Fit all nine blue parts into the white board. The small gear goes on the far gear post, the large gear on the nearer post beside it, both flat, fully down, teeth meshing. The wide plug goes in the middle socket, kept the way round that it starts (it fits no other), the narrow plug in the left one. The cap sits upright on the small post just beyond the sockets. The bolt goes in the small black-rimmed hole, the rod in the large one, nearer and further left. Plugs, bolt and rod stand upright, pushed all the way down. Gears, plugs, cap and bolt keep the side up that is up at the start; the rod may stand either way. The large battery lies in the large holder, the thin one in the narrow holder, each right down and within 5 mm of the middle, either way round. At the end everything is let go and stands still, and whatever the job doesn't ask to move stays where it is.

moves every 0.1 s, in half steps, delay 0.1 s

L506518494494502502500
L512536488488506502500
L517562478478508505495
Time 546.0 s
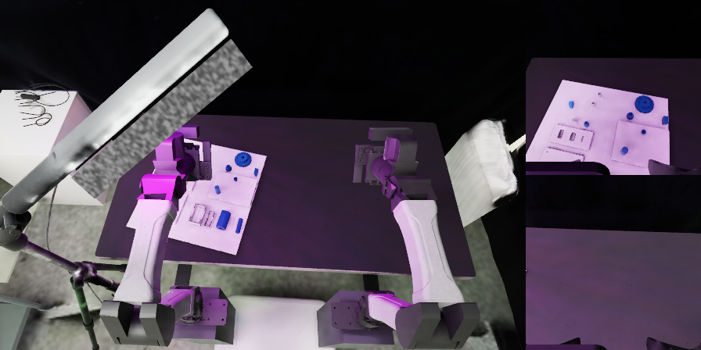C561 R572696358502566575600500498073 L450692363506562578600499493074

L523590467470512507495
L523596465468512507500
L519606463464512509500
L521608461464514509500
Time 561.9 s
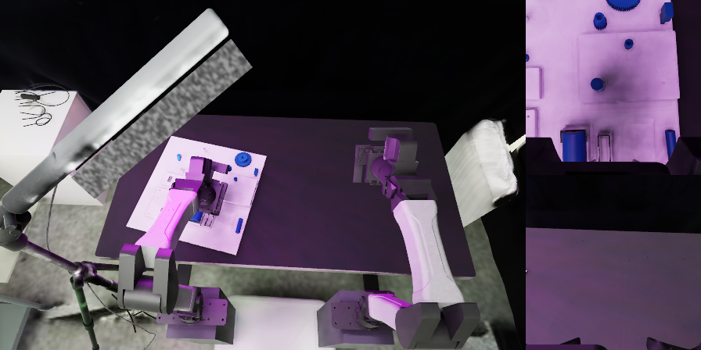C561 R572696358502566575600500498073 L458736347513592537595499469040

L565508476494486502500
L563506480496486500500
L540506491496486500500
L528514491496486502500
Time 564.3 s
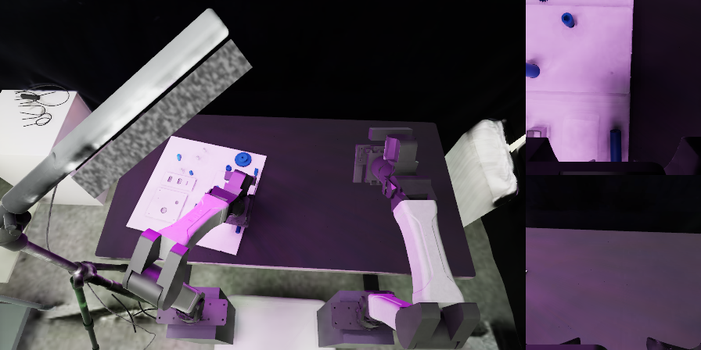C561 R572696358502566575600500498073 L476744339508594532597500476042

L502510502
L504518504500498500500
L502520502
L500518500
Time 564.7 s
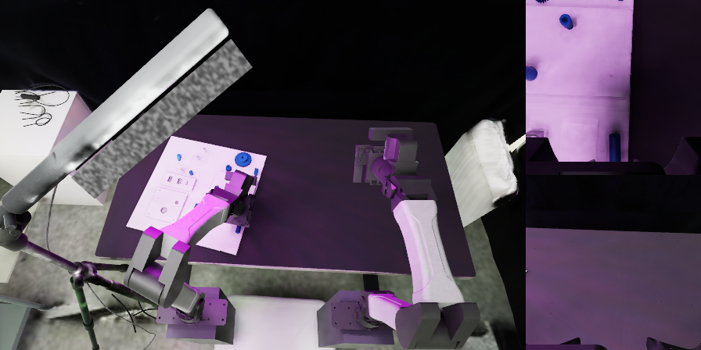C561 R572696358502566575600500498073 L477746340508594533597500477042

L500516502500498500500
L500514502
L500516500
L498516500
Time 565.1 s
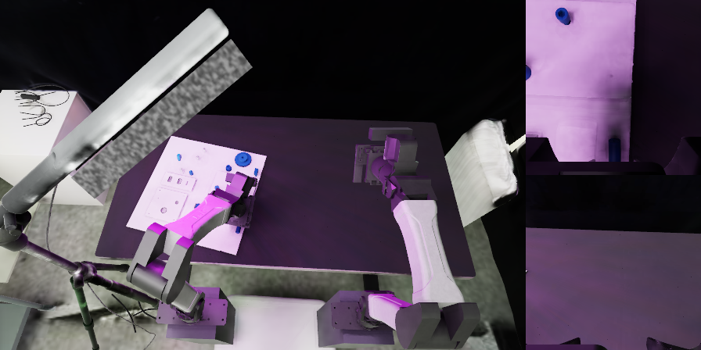C561 R572696358502566575600500498073 L477749340508594533597500478042

L498510500
L498504498
hold
hold
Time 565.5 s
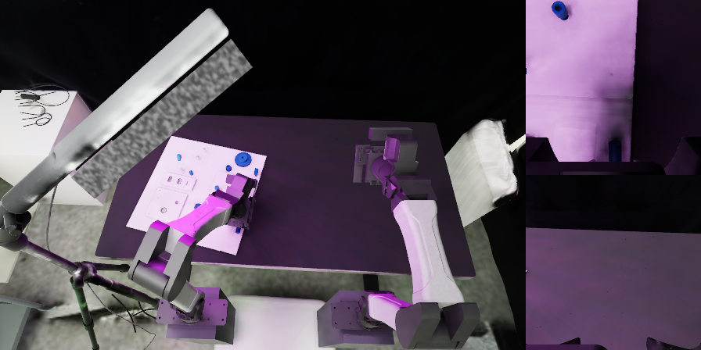C561 R572696358502566575600500498073 L477750340508594533598500478042

hold
L500500502500498500460
L500500502500498500460
L500500502500500500473
L500498502500500500489
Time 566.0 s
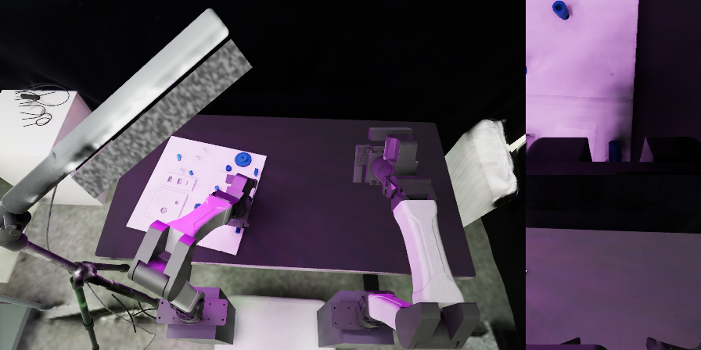C561 R572696358502566575600500498073 L477750340508594533598500478012

L500498502500500500489
L500498502500500500489
L502470510504500498490
L506442518508500496490
L491416524508500496490
L481396535512502494490
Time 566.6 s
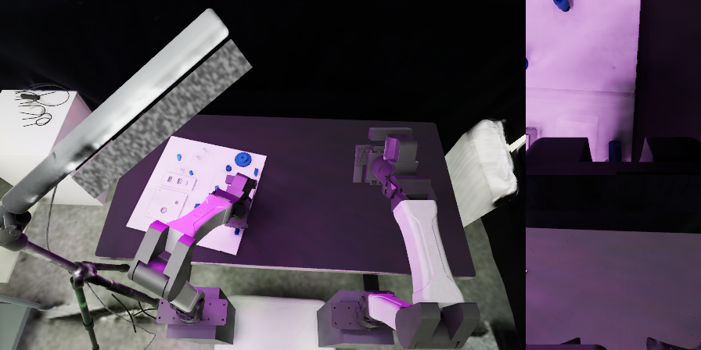C561 R572696358502566575600500498073 L476749339506595529598501478012

L457414539510504494490
L435442538504508496490
L439468528500510498490
L437478524498514498490
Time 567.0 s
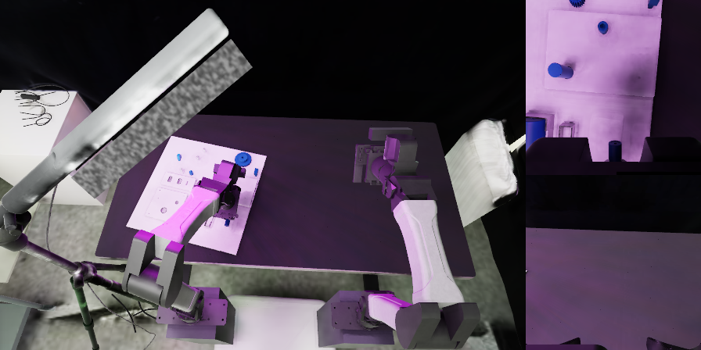C561 R572696358502566575600500498073 L467739342505595530598501481012

L441480526498516498490
L441484528498516498490
L465486523500514498490
L478498515500514498490
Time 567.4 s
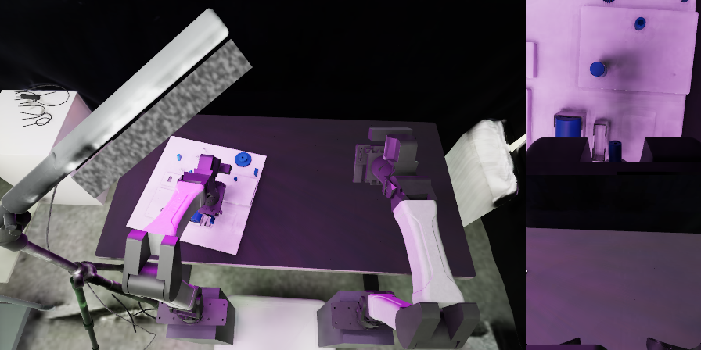C561 R572696358502566575600500498073 L456739344504597526598501479012

L484506510500512496490
L482514506498508496490
L482516504498506498490
L486516500496506498490
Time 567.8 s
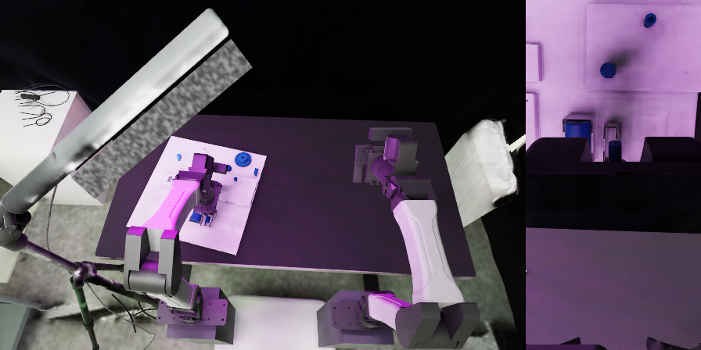C561 R572696358502566575600500498073 L453740346505597524597501475012

L490514496496506498490
L494516496498504498490
L498518496
L498520496
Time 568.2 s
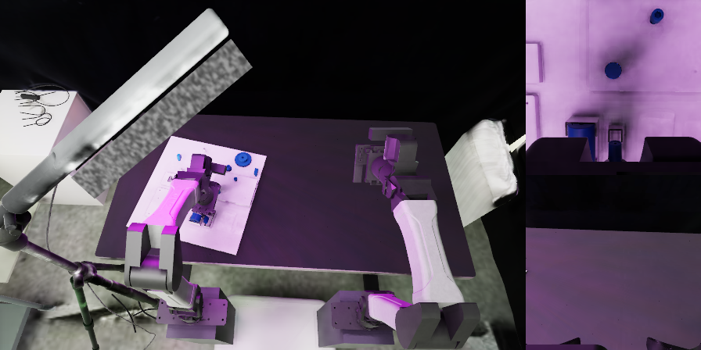C561 R572696358502566575600500498073 L452742346505597524597501474012

L498520494
L498514494
L498508494
L498504498
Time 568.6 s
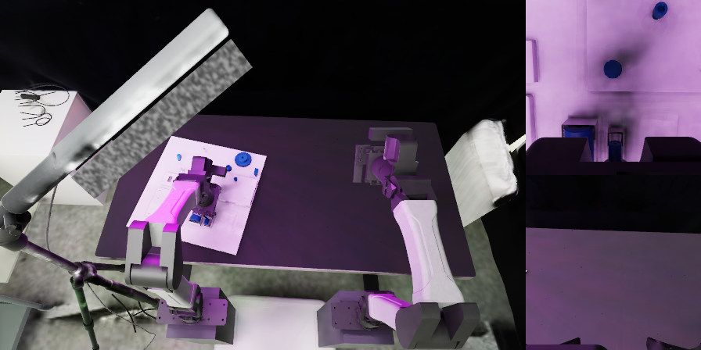C561 R572696358502566575600500498073 L452745346505597523597501474012

L500504498
L500504498
L500502496
L498502498
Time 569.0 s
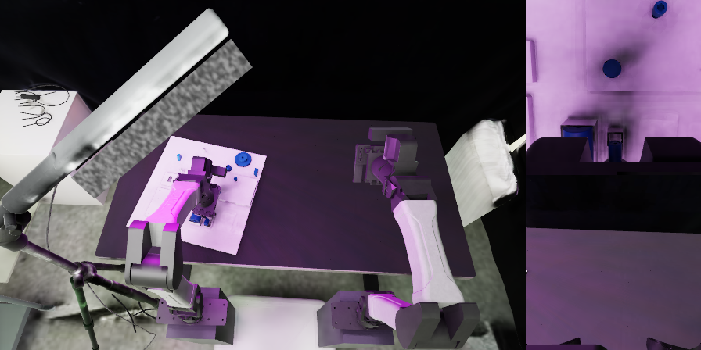C561 R572696358502566575600500498073 L452745345505597523596501474012

hold
hold
hold
hold
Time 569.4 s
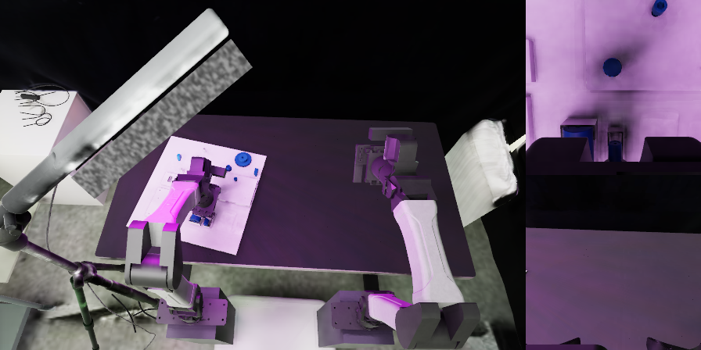C561 R572696358502566575600500498073 L451745345506597523596500473012

L500504500502500498490
L500508500504500498490
L500512500
L502512500
L502506502
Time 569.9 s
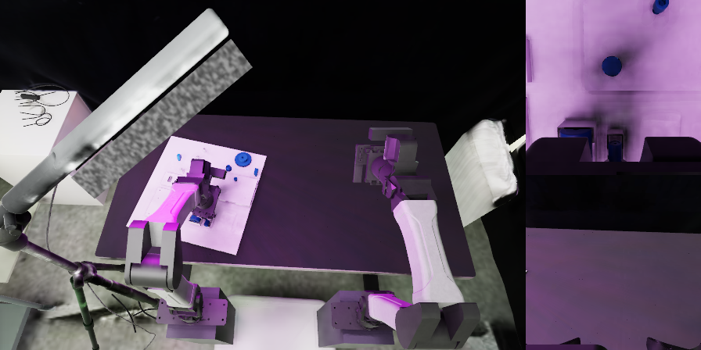C561 R572696358502566575600500498073 L451747345507597524596500473012

L502502502
hold
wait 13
L502498506
L504498508
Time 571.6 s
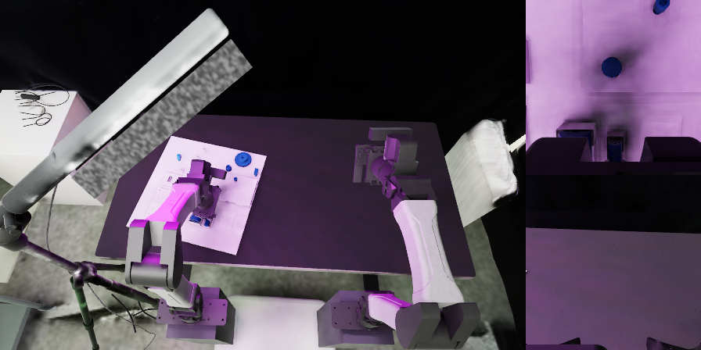C561 R572696358502566575600500498073 L452748346507597524596500473012

L504498510
L504498510
L502496510
L502494510
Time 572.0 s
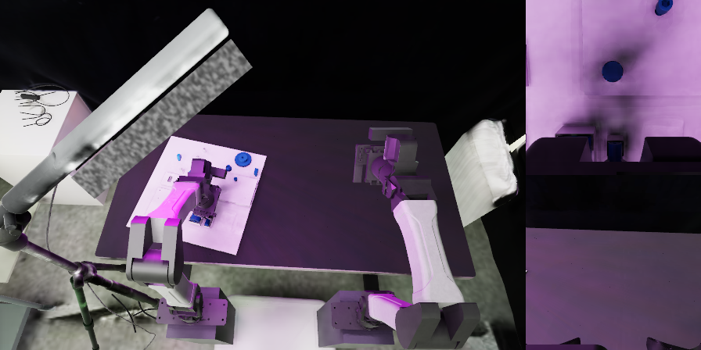C561 R572696358502566575600500498073 L452749346507597523596499473012

L500492510508500500490
L498492510510500498490
L498494510514500498490
L500494508518500496490
L502496506520500495490
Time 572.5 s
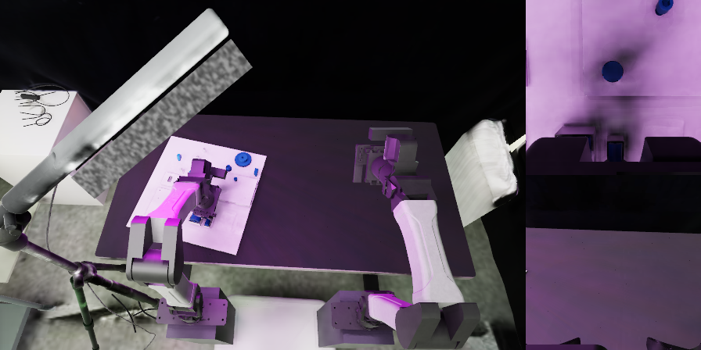C561 R572696358502566575600500498073 L452749346507597524596499473012

L502498506520502495490
L502500504516502496490
L502500504512500496490
L502502504510502496490
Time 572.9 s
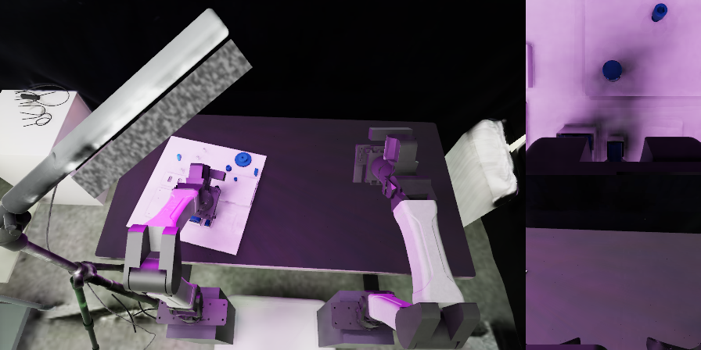C561 R572696358502566575600500498073 L452749347508595531596500473012

L502502504508502496490
L502502504508502498490
L502502504506502498490
L502502504506502498490
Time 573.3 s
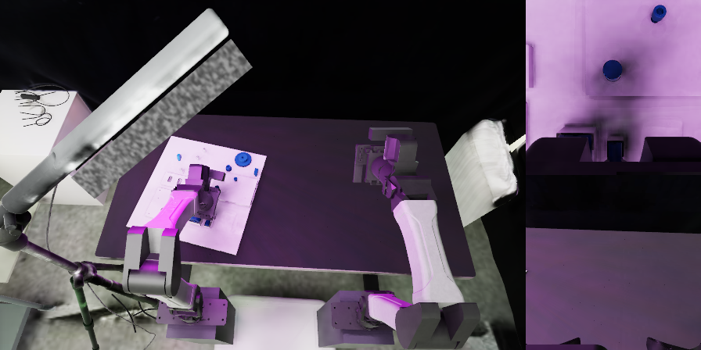C561 R572696358502566575600500498073 L452749347509594532596500473012

L502502504506502498490
L502502504506502498490
L502502504506502498490
L502502504506502498490
L502502504506502498490
L502502504506502498490
L502502504506502498490
L502502504506502498490
L502502504506502498490
L502502504506502498490
L502502504506502498514
L502502504506502498514
L502502504506502498513
L506502502504502496500
L502504490
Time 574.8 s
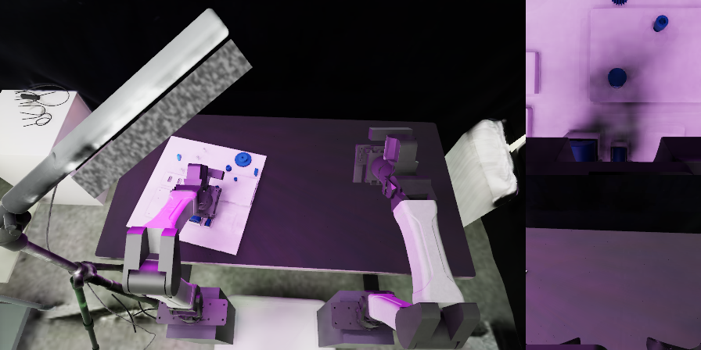C561 R572696358502566575600500498073 L451749349509593535596500474026

L500504490
L500504490
L500504490
L502474498502500500500
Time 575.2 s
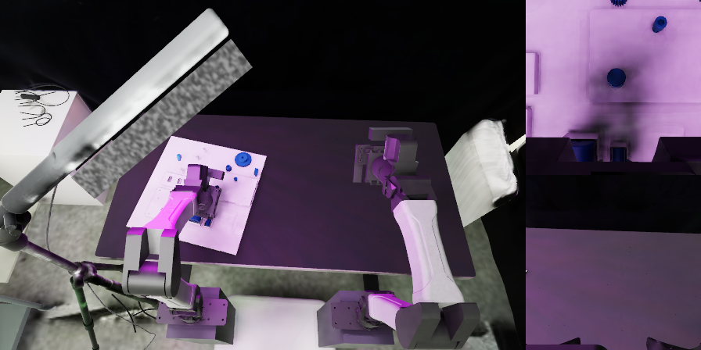C561 R572696358502566575600500498073 L451749349510593536596500473025

L502446508508500500500
L500420516510500500500
L501396530516500500500
L507398554518496500500
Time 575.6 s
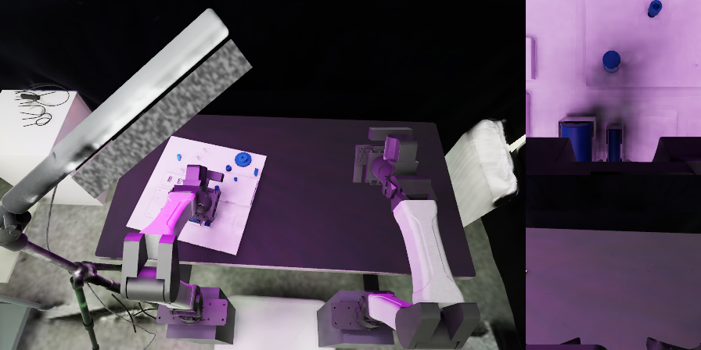C561 R572696358502566575600500498073 L451745344510595531596498473025

L512406570518494500500
L518428588518488500511
L523450595514484500511
L520468589512480502506
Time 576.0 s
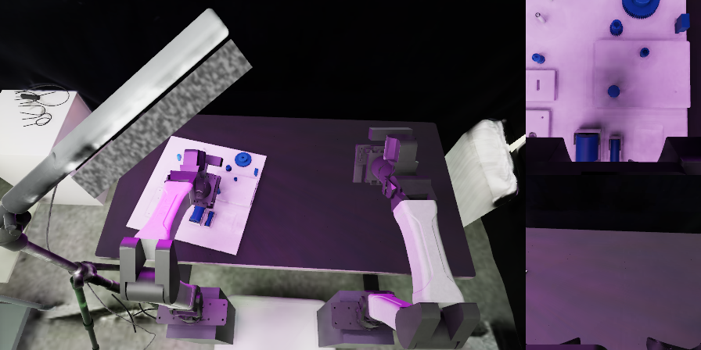C561 R572696358502566575600500498073 L454734353511592537597498475034

L516476582510480502504
L512476574512482502500
L510478568514486502500
L508478560512488502500
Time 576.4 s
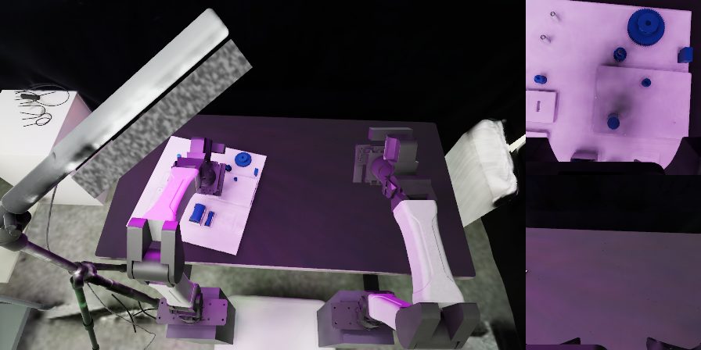C561 R572696358502566575600500498073 L456734362509592538598498482042

L505478548510490504500
L505484538510492504500
L503490532508494504500
L503496528506496504500
